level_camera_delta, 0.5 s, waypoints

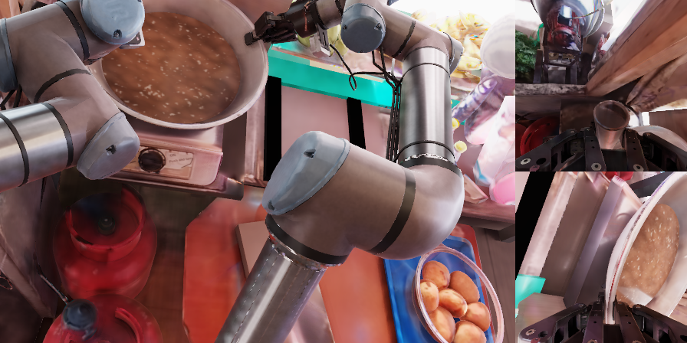R 222 751 721, -63 77 7, -74 -57 -36, 12. L -133 718 556, -29 87 40, 12 -39 91, 35. Camera 1065, 27 85 45, 95 -30 0

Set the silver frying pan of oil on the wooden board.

R504491495501500500488 L506494495501501499466
